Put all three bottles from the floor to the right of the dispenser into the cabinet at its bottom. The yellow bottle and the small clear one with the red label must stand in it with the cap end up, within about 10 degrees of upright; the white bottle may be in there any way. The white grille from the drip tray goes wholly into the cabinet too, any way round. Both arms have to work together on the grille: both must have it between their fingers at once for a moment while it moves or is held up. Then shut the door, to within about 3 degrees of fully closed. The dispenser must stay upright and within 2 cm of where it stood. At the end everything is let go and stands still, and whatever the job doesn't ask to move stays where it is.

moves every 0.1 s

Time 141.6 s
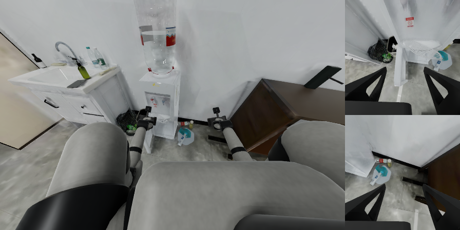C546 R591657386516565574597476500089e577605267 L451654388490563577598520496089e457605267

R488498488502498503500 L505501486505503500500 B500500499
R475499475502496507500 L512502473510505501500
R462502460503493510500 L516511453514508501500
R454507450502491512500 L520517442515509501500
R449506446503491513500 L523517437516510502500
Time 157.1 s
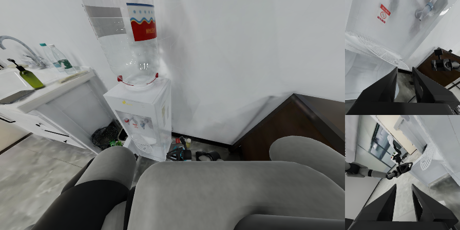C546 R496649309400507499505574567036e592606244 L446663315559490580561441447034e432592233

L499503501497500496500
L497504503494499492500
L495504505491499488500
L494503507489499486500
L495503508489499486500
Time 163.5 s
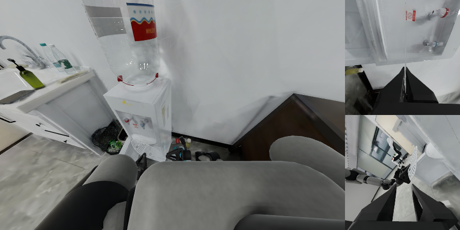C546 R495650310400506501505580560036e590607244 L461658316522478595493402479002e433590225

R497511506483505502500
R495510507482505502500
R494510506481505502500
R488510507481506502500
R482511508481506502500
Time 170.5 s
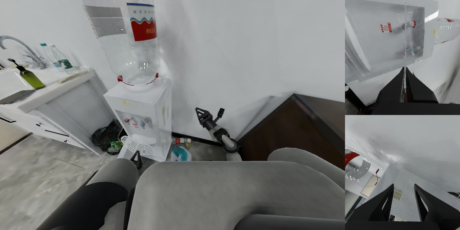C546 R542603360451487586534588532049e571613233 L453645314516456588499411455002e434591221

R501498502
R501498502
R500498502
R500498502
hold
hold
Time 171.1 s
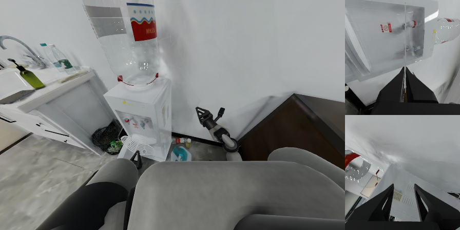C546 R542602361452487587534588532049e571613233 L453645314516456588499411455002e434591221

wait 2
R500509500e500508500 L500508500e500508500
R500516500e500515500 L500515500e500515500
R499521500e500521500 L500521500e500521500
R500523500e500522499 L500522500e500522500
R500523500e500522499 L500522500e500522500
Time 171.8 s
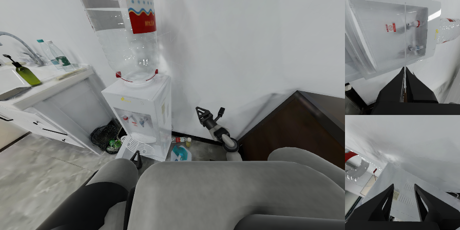C546 R535599361452487587534588532049e564611234 L446642315517456588499411455002e427588222

R499523500e500522499 L500522500e500522500
R499523500e500523499 L500522500e500523500
R500523500e500523499 L501523500e500523500
R500523500e500523499 L500523499e500523500
R500523500e500522499 L500523500e500522500
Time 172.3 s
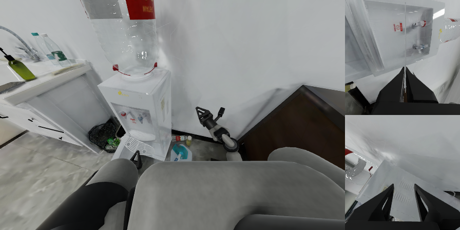C546 R538598358453487587535588532049e564610230 L448641313518456588498411455002e428587220

R500523500e500522499 L500522500e500522500
R500523500e500522499 L501522500e500522500
R499523500e500523499 L500522500e500522500
R500523500e500523499 L500523500e500522500
R500523500e500523499 L500523500e500523500
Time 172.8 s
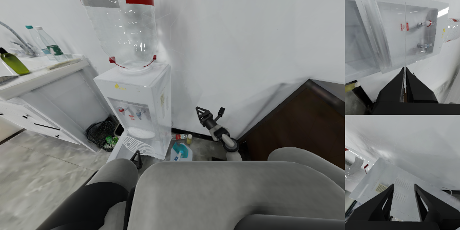C545 R536600359453487587535588532049e563611231 L446643314518456588498411455002e426589221

R499523500e500523499 L500522500e500522500
R500523500e500522499 L500522500e500522500
R500523500e500522499 L500523500e500522500
R499523499e500523499 L500522500e500522500
R499523500e500523499 L500522500e500522500
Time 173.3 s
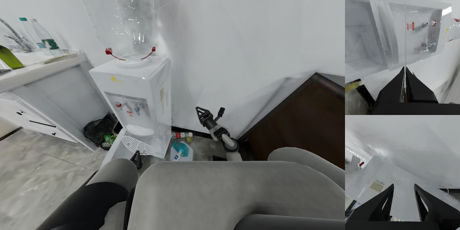C546 R538599359453487587535588532049e565611231 L448642313517455588498411455002e428588220

R500524500e500523499 L500523500e499522500
R500523500e500522499 L499523500e500522500
R500523499e500522499 L500523500e500522500
R500523499e500522499 L500522500e499522500
R499523500e500523499 L500522500e499522500
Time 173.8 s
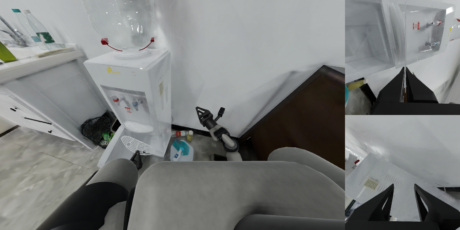C546 R535600359453487588535588532049e560611231 L445642314518455588498411455002e424589221

R500523500e500523499 L500522500e499522500
R500523500e500522499 L499523499e500522500
R500523500e500522499 L500523500e500522500
R500523500e500522499 L500523500e500522500
R500523500e500523499 L500522500e499522500
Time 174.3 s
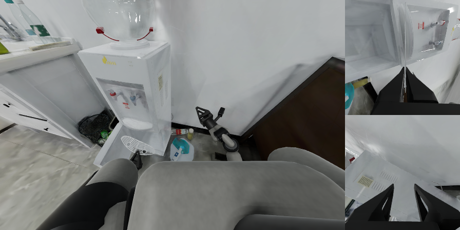C546 R535599358453487587534588532049e562610230 L445642312517455588498411455002e425588219

R500523500e500523499 L500523499e499522500
R500523500e500523499 L500523500e500522500
R500523500e500522499 L500523500e500522500
R499522500e500522499 L500523500e500522500
R499522499e500522499 L500523499e500522500
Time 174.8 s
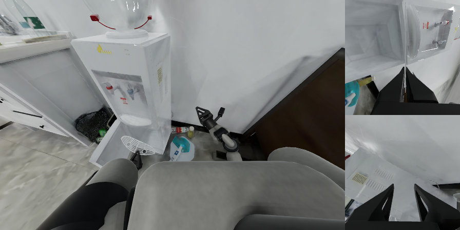C546 R541601361453487587534588532049e568612234 L451644316517455588498411455002e432590223

R500522499e500523499 L500523499e499522500
R500523500e500523499 L500522500e499522500
R499524500e500523499 L500523500e500522500
R500523500e500522499 L500523499e500522500
R500522500e500522499 L500523500e500522500
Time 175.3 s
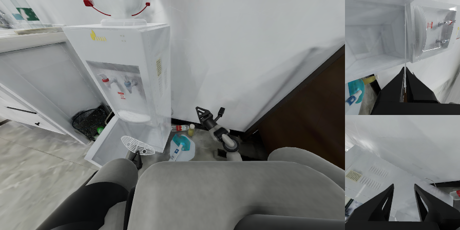C546 R534600355453487587534588532049e561611227 L444642310517455588498411455002e425589217

R499522499e500522499 L500522500e500522500
R500523499e500523499 L500522500e499522500
R500523500e500523499 L500522500e499522500
R499524500e500522499 L499523500e500522500
R500523500e500522499 L500523500e500522500
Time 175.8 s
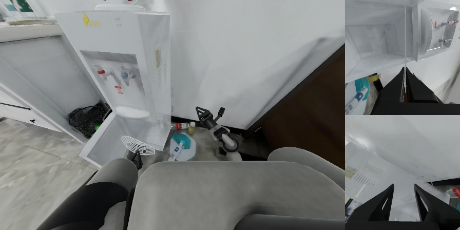C546 R535600359454487588535588532049e561612231 L445643314518455588498411455002e424590221

R500522499e500522499 L500522500e500522500
R499522499e500523499 L500522500e499522500
R500524500e500523499 L500523500e499522500
R500524500e500523499 L499523499e500522500
R499523499e500522499 L500523500e500522500
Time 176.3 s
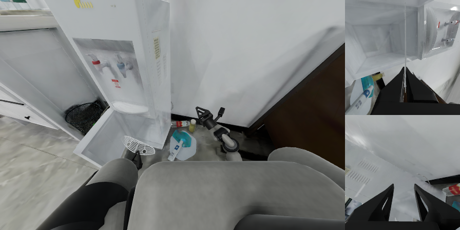C547 R537602359452487587534588532049e565614231 L448645313517455588498411455002e429591219

R499522500e500522499 L500523500e500522500
R500523500e500522499 L500523500e500522500
R500523499e500522499 L500522500e499522500
R499517499e500517499 L500516499e499516500
R499511500e500511499 L500511500e499510500
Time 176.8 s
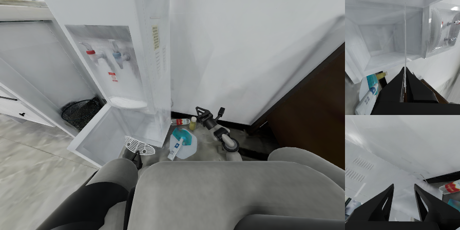C546 R538600361452487587534588532049e565611233 L448643315517456588498411455002e429589222

R499507499e500506499 L500506500e500506500
R500506499e500506499 L500505500e499505500
R500506500e500506500 L500503501e498505500
R499506500e500506500 L501504500e499505500
R499505499e500505499 L500504500e499504500
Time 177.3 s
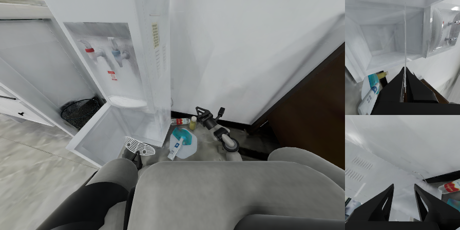C546 R538599361452487587534588532049e565611233 L448643315517456588498411455002e429589222

R500505499e500505499 L500504500e499504500
R500506499e500506500 L500504500e498504500
R499506500e500507500 L500503501e498505500
R499506500e500507500 L500504500e499505500
R500506500e500505499 L499505500e499505500
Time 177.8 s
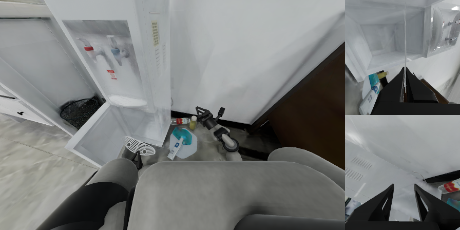C545 R535599361453487587534588532049e562611233 L446643315517456588498411455002e426589222

R500505499e500505499 L500504501e499504500
R499506499e500506499 L500504500e498505500
R499506499e500507500 L501503501e497505500
R499507499e500507499 L501504500e498505500
R500506500e500505499 L499504500e499504500
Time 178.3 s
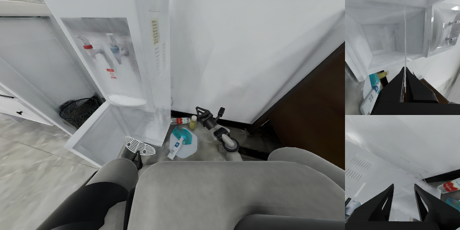C545 R535599361453487587534588532049e562611233 L446643315518455588498411455002e426589222

R500505500e500506500 L499504500e499504500
R499505499e500506500 L499505500e498505500
R499506499e500506499 L500505500e499505500
R499505499e500504499 L499503500e499503500
R500503500e500503500 L499502500e499502500
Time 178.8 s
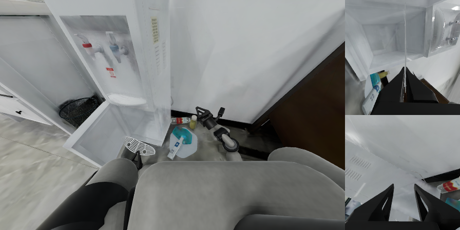C545 R538599360452487587534588533049e567611232 L450642313517456588499411455002e431589220

R500503500e500503500 L500502499e499502500
R499502499e500503500 L499502499e499502500
R500502499e500503499 Le499502500
R500502500
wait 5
L500503515499499505498
L499504530499499510498
L500502540499499513498
L499499542499499513498
L500501540499500513498
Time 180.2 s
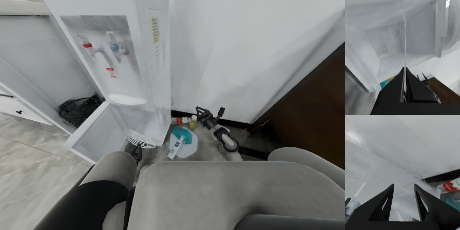C545 R538599360452487587534588533049e567611232 L448644326521461590514410458002e431591226

L501502524500500508498
L501502525499499507498e506509511
L503504531497499509498
L501505538497499511498
L500497529500500508498
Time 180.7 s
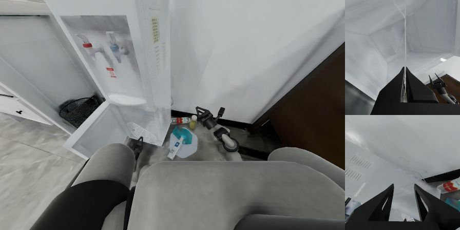C545 R538599360452486587534588533049e567611232 L448646340526470592529412463002e433594234

L502499528498499505498
L507506531494499505498
L508506537493499506498
L504497529497499504498
L506499528495499502498
